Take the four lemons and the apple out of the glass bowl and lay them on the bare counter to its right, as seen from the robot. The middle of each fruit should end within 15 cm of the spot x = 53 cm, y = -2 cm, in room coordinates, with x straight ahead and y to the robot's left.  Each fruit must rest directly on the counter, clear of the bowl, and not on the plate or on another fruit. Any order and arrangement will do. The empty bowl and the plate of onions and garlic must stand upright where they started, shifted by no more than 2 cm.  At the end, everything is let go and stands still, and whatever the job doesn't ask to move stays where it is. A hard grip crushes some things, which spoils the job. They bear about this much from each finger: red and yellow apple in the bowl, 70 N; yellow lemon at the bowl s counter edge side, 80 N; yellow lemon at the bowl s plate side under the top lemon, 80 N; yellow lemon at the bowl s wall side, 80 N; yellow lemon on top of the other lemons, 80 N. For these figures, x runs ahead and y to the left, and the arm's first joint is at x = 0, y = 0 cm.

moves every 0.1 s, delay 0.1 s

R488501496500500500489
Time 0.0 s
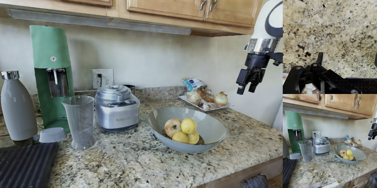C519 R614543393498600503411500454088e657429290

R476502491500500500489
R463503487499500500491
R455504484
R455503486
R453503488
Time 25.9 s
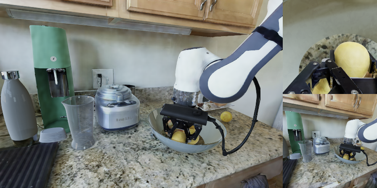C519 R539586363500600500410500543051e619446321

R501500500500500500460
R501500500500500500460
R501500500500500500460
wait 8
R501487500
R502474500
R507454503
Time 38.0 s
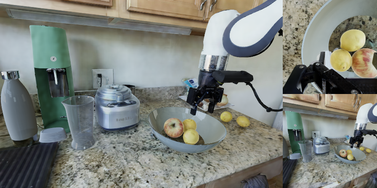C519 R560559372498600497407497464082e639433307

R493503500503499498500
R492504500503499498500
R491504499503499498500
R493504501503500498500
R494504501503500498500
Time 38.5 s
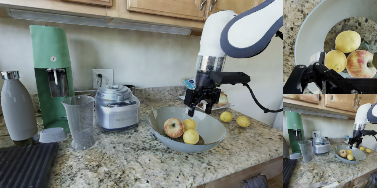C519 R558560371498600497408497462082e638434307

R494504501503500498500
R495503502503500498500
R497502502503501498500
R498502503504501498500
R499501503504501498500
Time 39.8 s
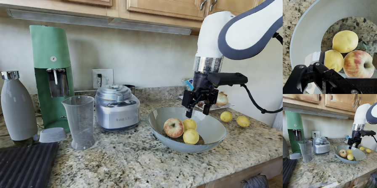C519 R556561370500600498408499461082e637434308

R500501502
R500501502
R500501502
R500501502
R500501502
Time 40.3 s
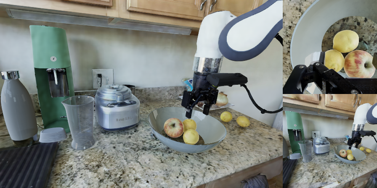C519 R556561370501600499408500461082e636434308

R500501502
R500501502
hold
hold
hold
hold
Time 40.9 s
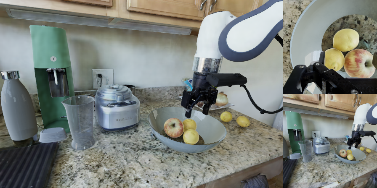C519 R555561371500600500408500461082e636434309

hold
R498511498
R494523496
R494537496
R496545496
R498539498
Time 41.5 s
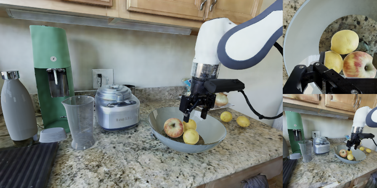C519 R554569370500600501408500461082e633436312

R499535500
R500528501
R500524501
R500517501
R500514500
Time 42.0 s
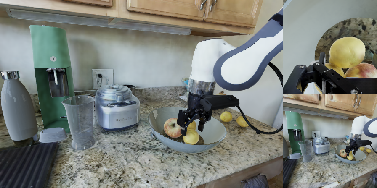C519 R554580370500600500408500461082e628440317

R500512500
R500511501
R500509501
R500509501
R500508501
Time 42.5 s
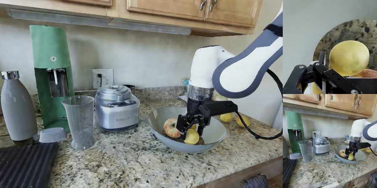C519 R554585370500600500408500461082e626442320

R500507501
R500506501
R500504501
R500503501
R500501501500501500460
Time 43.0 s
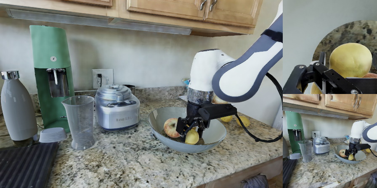C519 R554587370500600500408500461082e625443321

R500500501500501500460
R500500502500500500460
R500500502500500500460
R500500501500500499460
R500500501500500499460
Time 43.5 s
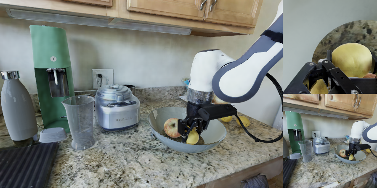C519 R554587370500600500408500461061e625443321

R500500501500500499460
hold
hold
hold
hold
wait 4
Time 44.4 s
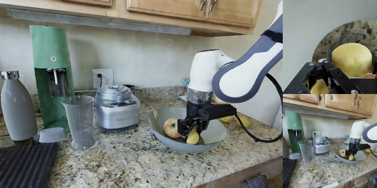C519 R554587370500600500408500461061e624443321

hold
hold
hold
hold
R500487501
R501474501
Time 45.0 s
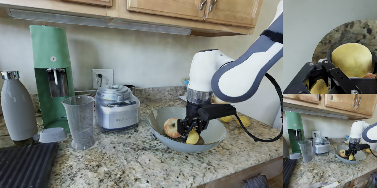C519 R554587370501600500408501461061e625442320

R503454504500503501490
R506436505500506502490
R515426511501510503490
R523423516501514504490
R534432524501516504490
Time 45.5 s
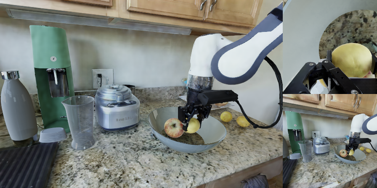C519 R555573374501600501406502467061e630438316

R542443528501516504490
R543460528500515504490
R541474524500514504490
R536483520499512504490
R534489519499511504490
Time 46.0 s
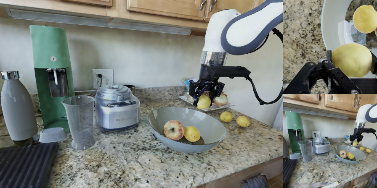C519 R569555389500600505401501485061e640433309

R533492519499511504490
R533494520500511504490
R532498522500511504490
R530501523500511505490
R527505525501511505490
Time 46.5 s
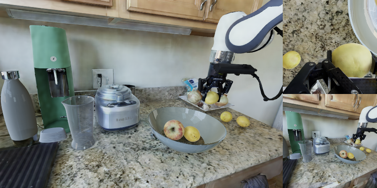C519 R583554401500600505400501499061e643433311

R524513526501511506490
R521520527502512506490
R519524527501512505490
R515530525501512505490
R511535524502511505490
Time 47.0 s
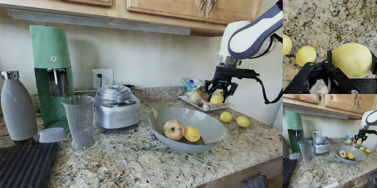C519 R595560411500600507401499513061e643435316

R508537523502511505490
R503541520502512505490
R500540517502512505490
R497537514502511505490
R495526511502509505490
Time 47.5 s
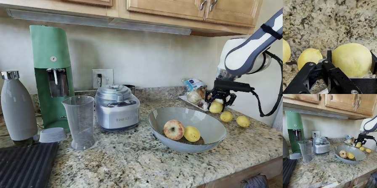C519 R600575418499600509404497526061e639440326

R495521509501506504490
R494516507501504504490
R494514506501503504490
R495512505501503504490
R495509505501502504490
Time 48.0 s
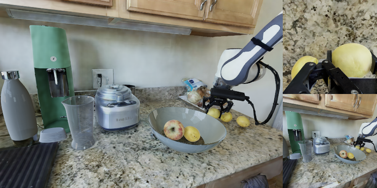C519 R600585420499600509405496531061e636444332

R495508504501502504490
R495507504502502504490
R495507504502501504490
R495505503501501504490
R495503502501501504490
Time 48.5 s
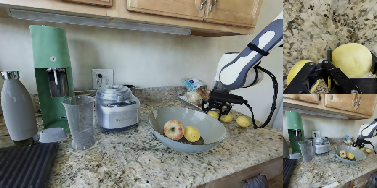C519 R600589421499600509405496532061e634446335

R494502503501501504490
R494500502501501504520
R495500502501501504520
R495500501501501504520
R495500501501501503514
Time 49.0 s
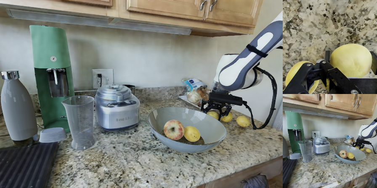C519 R600590421498600510405495532076e634447335

R495499501501501503505
R495499501501501503500
R495499500501501503500
R495499500501501503500
R496499499500501503500
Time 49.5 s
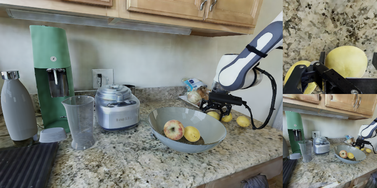C519 R600590421498599510405495532082e634447335

R496500499500501503500
R496500499500501503500
R496499499
R496499499
R496499499
R496499499
R496499499
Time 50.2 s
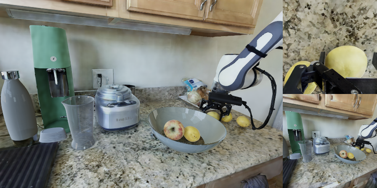C519 R600590421498599510406495533082e634447336

R497499499
hold
hold
hold
hold
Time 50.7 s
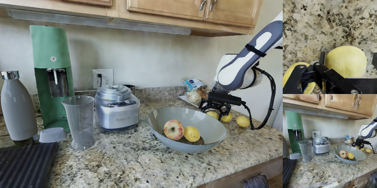C519 R599589422496599510406492534082e634447336

R501500498
R501500498
R501500498
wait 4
R501486498
R501473496
R499454492500501500500
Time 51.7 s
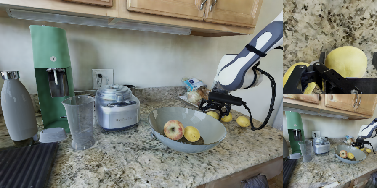C519 R599588422495599511406492533082e635446334

R497439485498503499500
R488432475497506498500
R479431466496509498500
R473445462496510497500
R473460462496509496500
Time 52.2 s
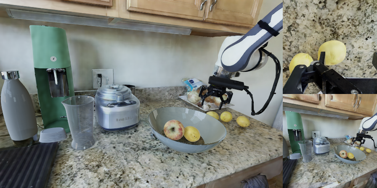C519 R591566416493599508408491538082e639439323

R474472465497509496500
R485484476498507496500
R483489477498507495500
R481491476498508495500
R474491473498509495500
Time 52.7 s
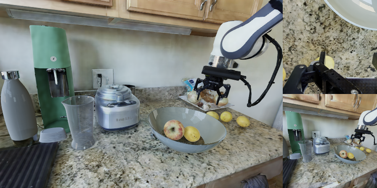C519 R580560405495600505411493544082e640435316

R479491480499507496500
R477492480499507496500
R476494481498508495500
R475495481498509495500
R482496488499507495500
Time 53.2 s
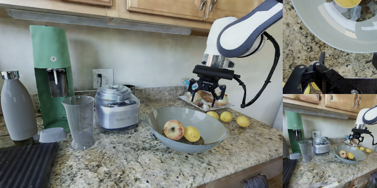C519 R570559396495600503414494550082e638435314

R484499491499507495500
R486501494499507495500
R486503495499507495500
R486504496499506495500
R490503500499505495500
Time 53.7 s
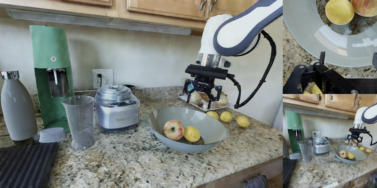C519 R563559390496600501417496555082e636435313

R492503501500505496500
R493503502500505496500
R493504501500505496500
R492504500500505496500
R493503501500504496500
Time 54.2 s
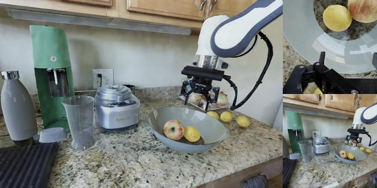C519 R561560388496600500418497558082e635436314

R493503502500504496500
R493503502500504496500
R494503503500504496500
R496502504500503496500
R497501505500503496500
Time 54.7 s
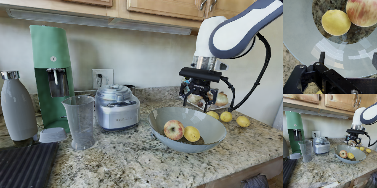C519 R559561387497600499419498559082e634436314

R498500505500503496500
R498500505500503496500
R499500505500503496500
R499500505500503496500
R499500505500503496500
R499500505500502496500
R499500505500502496500
R498500505501502497500
R499501504501502497500
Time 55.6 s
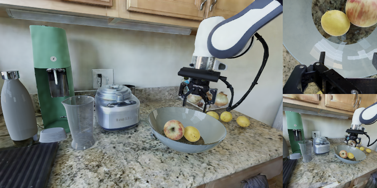C519 R558561387497600499420499560082e634437315

R500500504501502497500
R500500504501501497500
R500500504501501497500
R500500504501501497500
R500500504501501497500
R500500504501501497500
R500500504501502497500
R500500503
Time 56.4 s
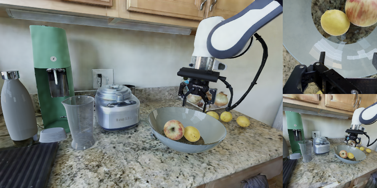C519 R558561387498600499420499560082e633437315

R500501503
R500501503
R501500502
R501500502
R501500502
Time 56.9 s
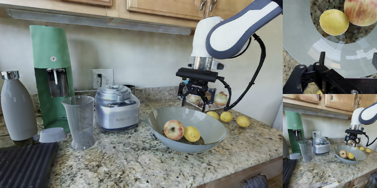C519 R558561387499600499421500561082e633437315

R501500502
R499502489500506499505
R497504477500512499505
R496514467500517499500
R498523462501519499500
R501534469501520500500
R502540479502519501500
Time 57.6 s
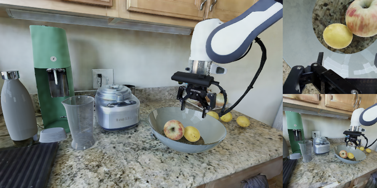C519 R555566378501600498434502575087e631438314

R503534489502514501500
R503532496502513501500
R502528499502512502500
R502525500502512502500
R503520500501509502500
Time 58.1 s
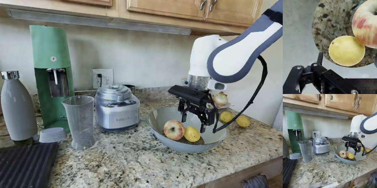C519 R555578375501600498448502585087e627440317

R503517500501506501500
R502514501501503501500
R501512501502502502500
R500510501
R501510501
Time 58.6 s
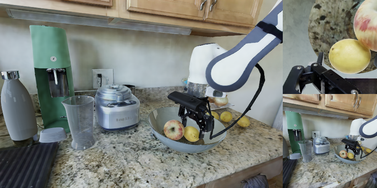C519 R555583375501600498452502588087e624442319

R502510500
R502509500
R502508500
R502506500
R502504501
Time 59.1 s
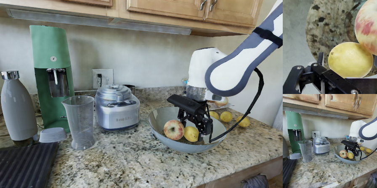C519 R555586374501600498452502588087e623443320

R503503501501501501460
R503501501501501501460
R502501501501501501460
R502501501501500501460
R502501500501500501460
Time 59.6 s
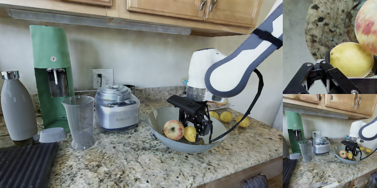C519 R555587375501600498452502588066e623443320

R502501500501500501460
R502501500501500501460
R502501500501500501460
R502501500
R502501500
R502501500
R502501500
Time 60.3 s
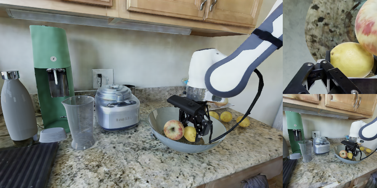C519 R555587375501600499452501588065e623443320

R502501500
R502501500
R502501500
R502501500
R502501500
R502501500
R502501500
R502501500
R503488500
R503475500
R507455501
R511437501500498500490
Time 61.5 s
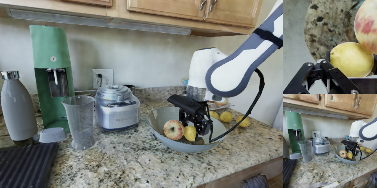C519 R555585375500600499452501588065e624442319

R524426503500496500490
R536423505500493500490
R547437506499493500490
R552452505499493500490
R553464504498493500490
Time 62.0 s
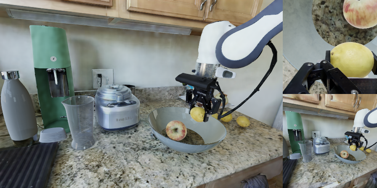C519 R565563380500600501449499586065e636435310

R552474503498493500490
R551479504498493500490
R551481505498493501490
R551485505499493501490
R552487505499493501490
